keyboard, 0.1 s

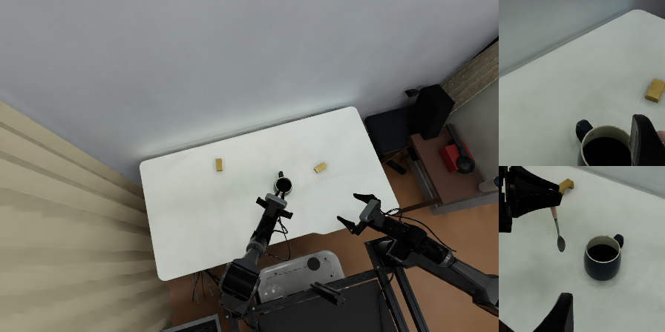R 349 1004 161, -66 54 53, 64 3 77, 99. L 121 1099 229, 41 37 84, 90 1 -44, 12. Camera 1360, 0 95 30, 100 0 0

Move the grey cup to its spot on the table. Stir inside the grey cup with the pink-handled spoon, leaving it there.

L> x5
